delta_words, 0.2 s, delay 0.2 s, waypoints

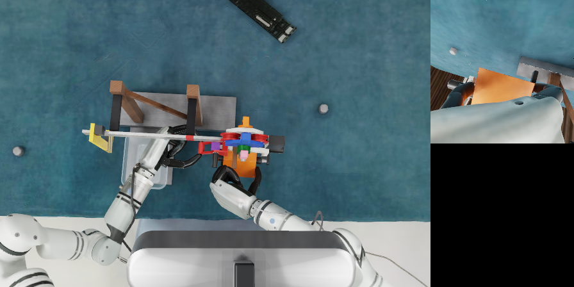R 56 1004 128, 26 64 72, -95 31 7, 80, tips -1 84 129, -8 152 138, -14 82 80, -29 82 69, -48 84 66. L -35 953 171, 100 -4 -4, 4 4 100, 26, tips -5 97 110, 14 119 137, 14 82 75, 29 81 63, 47 85 58. Camera 1135, 0 98 19, 100 0 0

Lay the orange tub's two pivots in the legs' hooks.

R right 1 down 4 away 11 tipaway 0 close 17t500500500i500500500m500500500 L up 1 close 16t500500501i500500500
